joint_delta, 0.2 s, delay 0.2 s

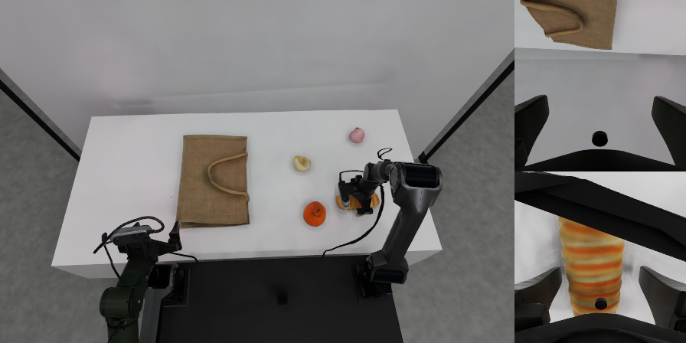R joints -13 118 -48 0 26 -97, 284 -334 26, -2 0 -100, -100 -4 2, 91. L joints -3 -2 -28 -1 63 -1, 110 302 316, 86 -3 -51, 1 100 -5, 99. Camera -144 33 1092, 47 0 -88, -2 -100 -1

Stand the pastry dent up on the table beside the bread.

R549436427528620665501
